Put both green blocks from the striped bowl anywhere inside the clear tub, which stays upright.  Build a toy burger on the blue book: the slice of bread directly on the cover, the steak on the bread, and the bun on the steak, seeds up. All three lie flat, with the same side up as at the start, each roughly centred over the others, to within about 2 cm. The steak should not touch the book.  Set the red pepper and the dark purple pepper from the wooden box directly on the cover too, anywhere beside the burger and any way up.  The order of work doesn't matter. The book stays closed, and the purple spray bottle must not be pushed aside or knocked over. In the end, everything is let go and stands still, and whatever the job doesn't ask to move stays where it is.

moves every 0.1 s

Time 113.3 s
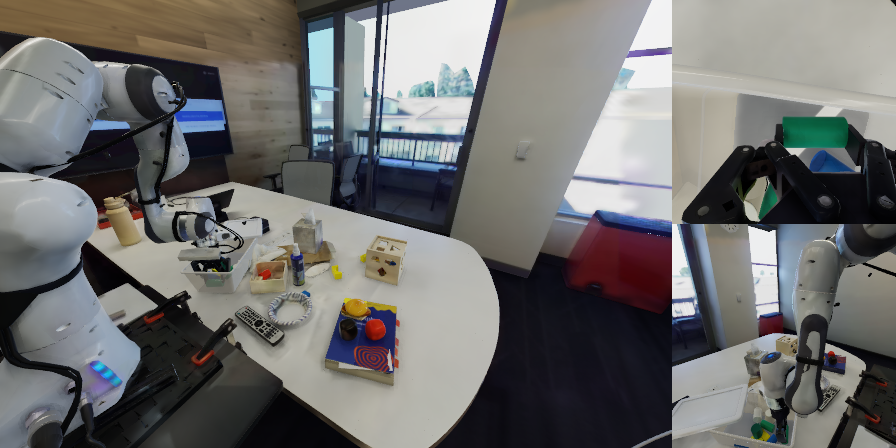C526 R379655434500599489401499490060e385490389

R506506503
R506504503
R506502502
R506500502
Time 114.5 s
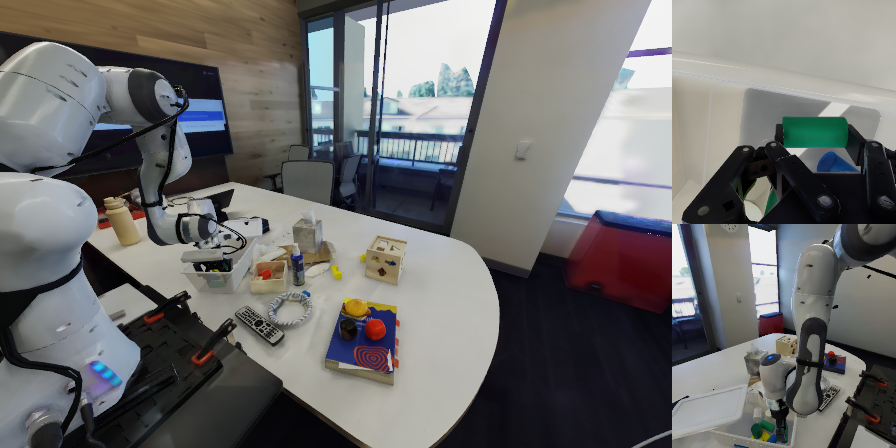C526 R380657435501599490401500487060e386492390

hold
hold
hold
hold
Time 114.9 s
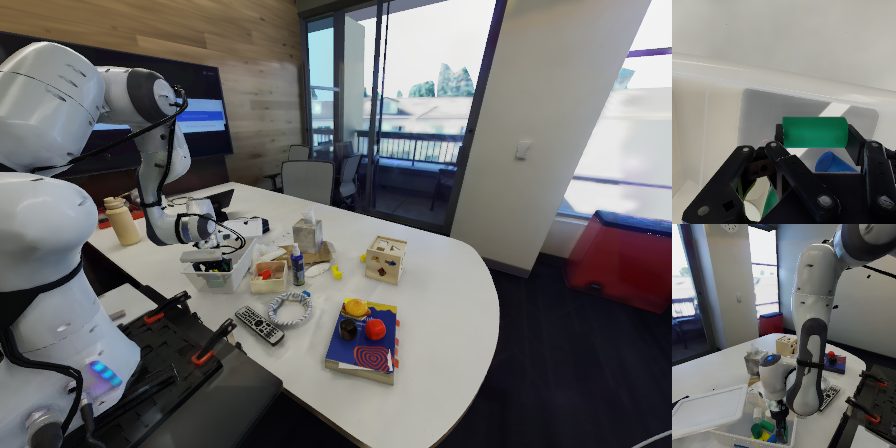C526 R380657435502599490401501488060e385492390

hold
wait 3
R499499500500500501514
R499499500500500501509
R499499500500500501509
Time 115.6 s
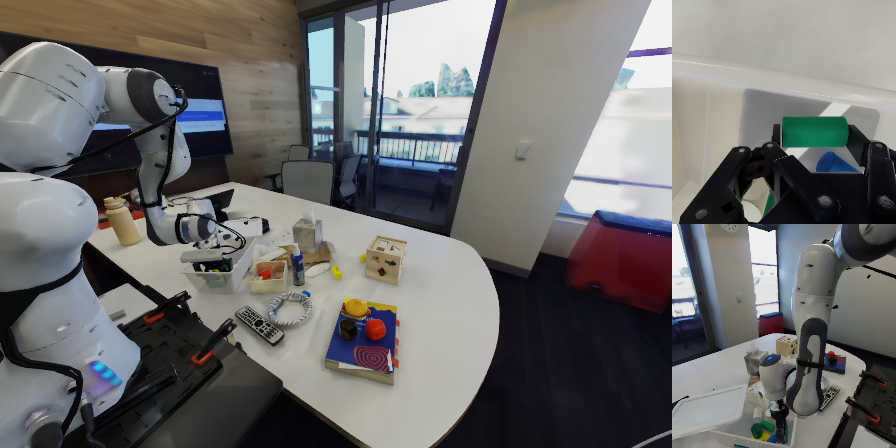C526 R380657435502599490401501488065e385492390

hold
hold
hold
hold
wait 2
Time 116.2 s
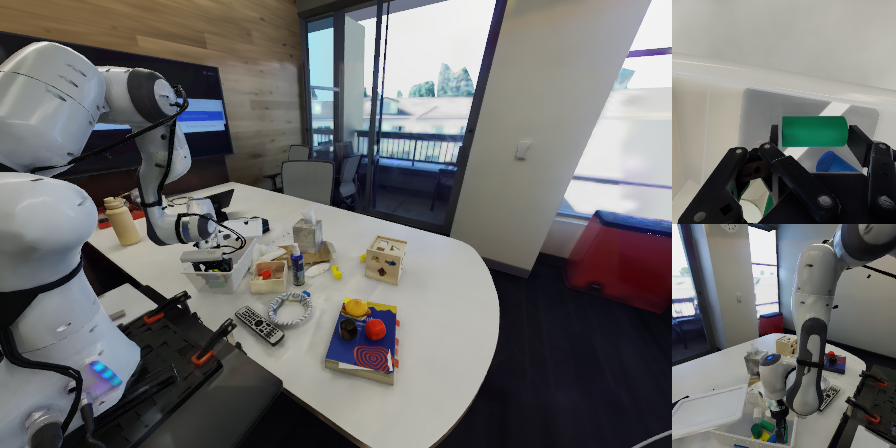C526 R380657435502599490401500488068e385492390

hold
hold
R500493499
R500487499
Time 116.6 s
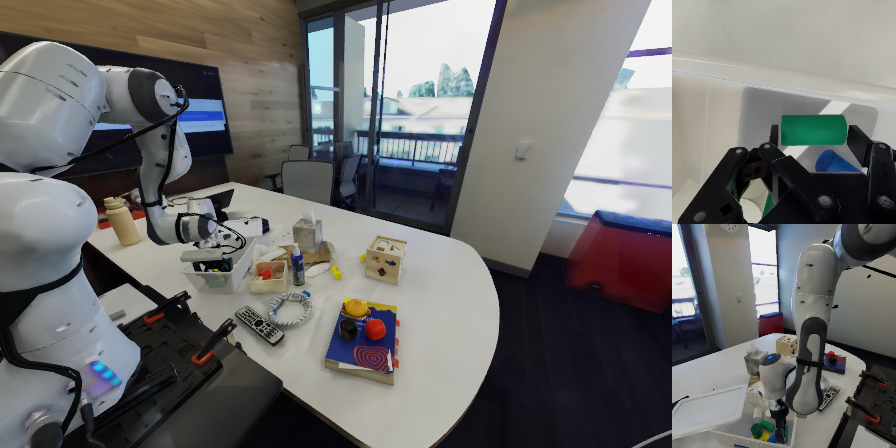C526 R380656436501600490401500488068e386491390

R500474498
R501463496
R501446493
R502431491
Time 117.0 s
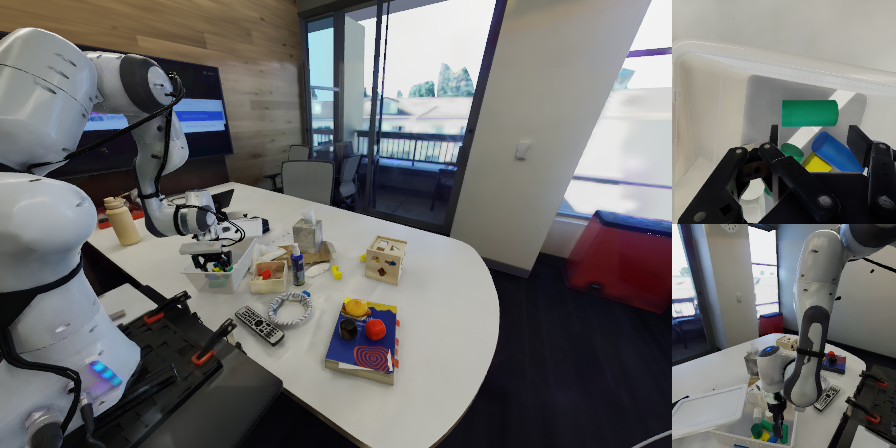C526 R380647438501600492401500488068e386485386

R501427489
R501427487
R501441485
R500454485
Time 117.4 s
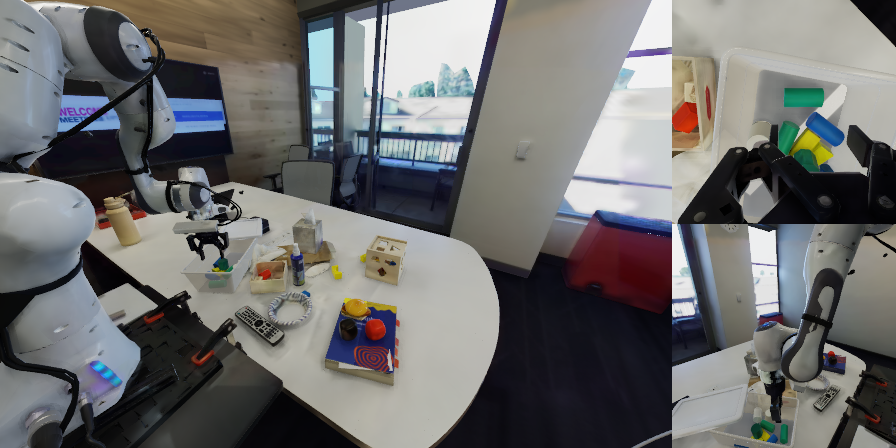C526 R380628439502600492401501487068e387471376

R499469485497501500500
R498480487497501501500
R498487489497501501500
R498491490
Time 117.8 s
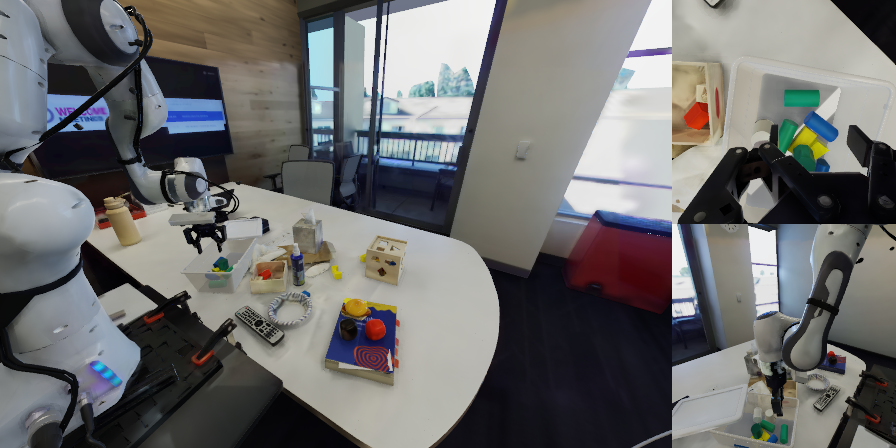C526 R380621438502600491401501487068e387467370

R498495491
R498496492
R497497492
R497498493
R497498493
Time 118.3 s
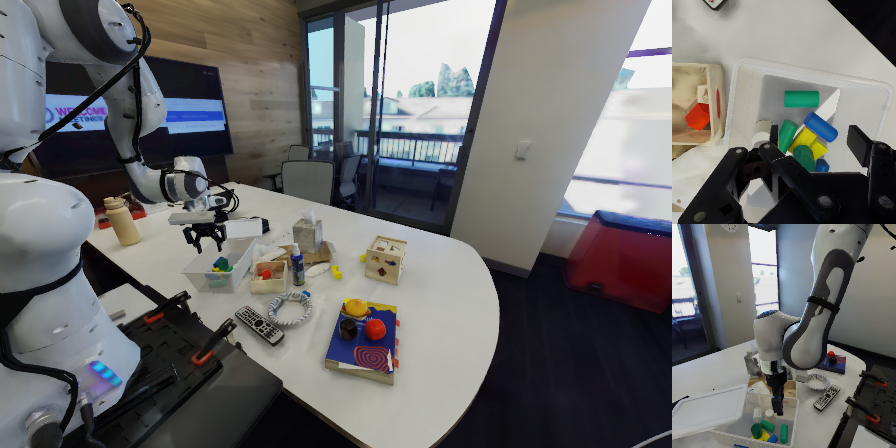C526 R380621437502600491401501487068e387466370

R498498493
R498498494
R499498496
R499498498
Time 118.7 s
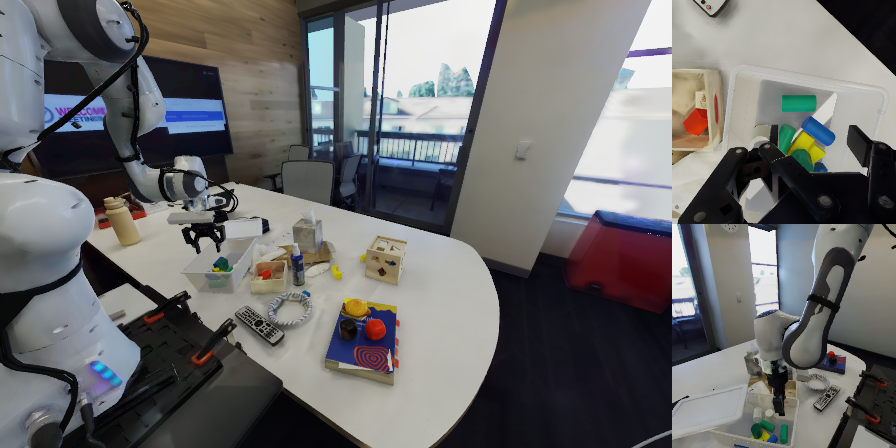C526 R380620436501599489401500488068e387466369

hold
hold
hold
hold
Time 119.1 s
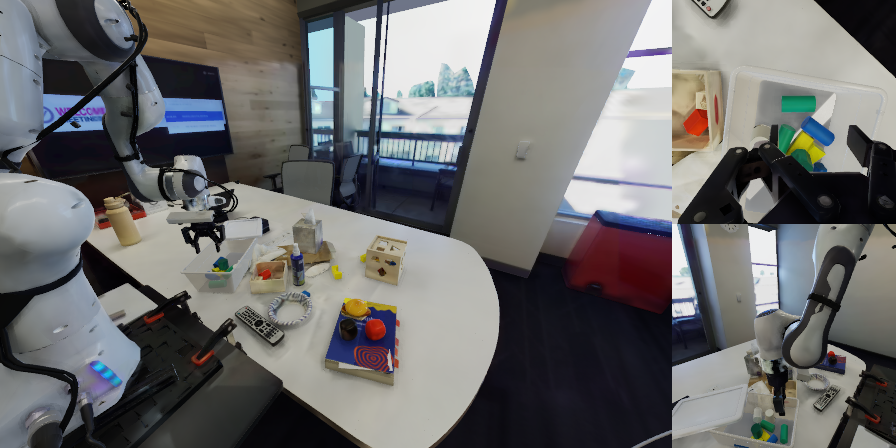C526 R380620435501599489401500488068e387465369

hold
hold
hold
hold
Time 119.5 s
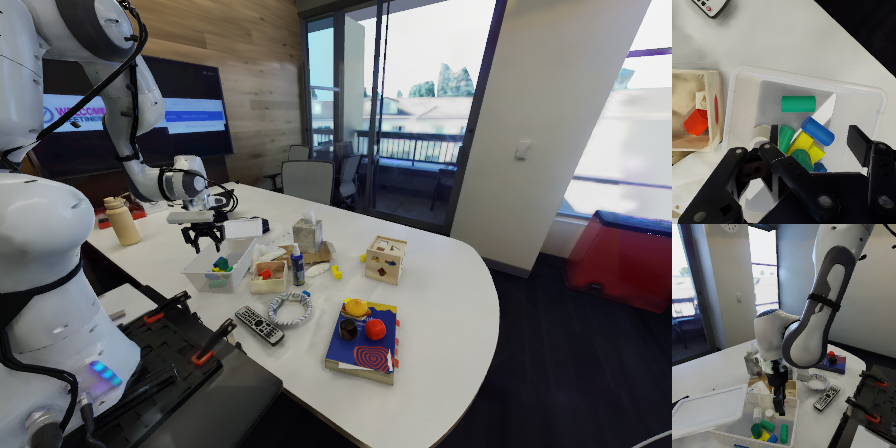C526 R380620435501599489401500488068e387465369

hold
hold
hold
hold
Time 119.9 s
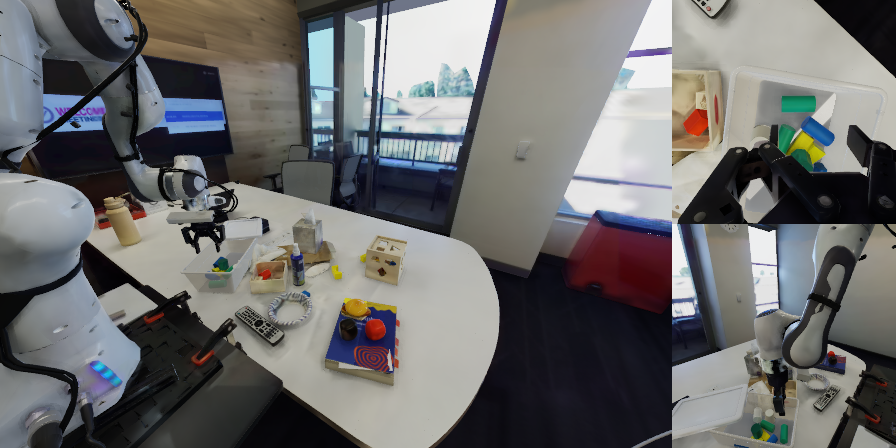C526 R380620435501599489401500488068e387465369

hold
hold
hold
hold
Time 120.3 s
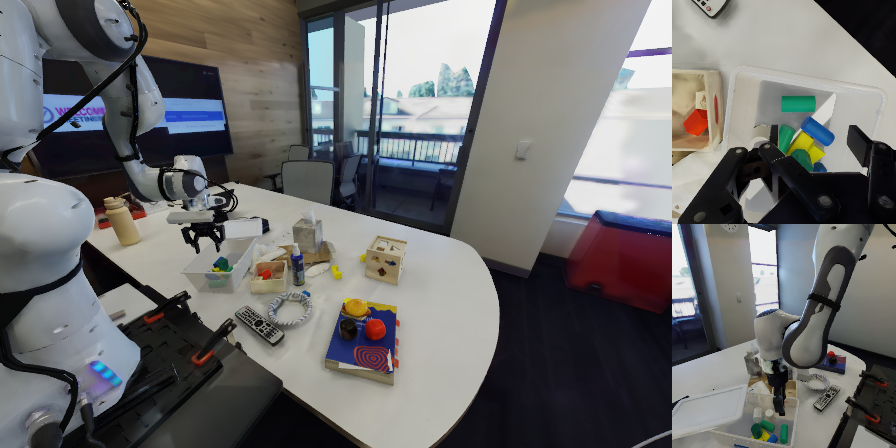C526 R380620435501599489401500488068e387465369

done
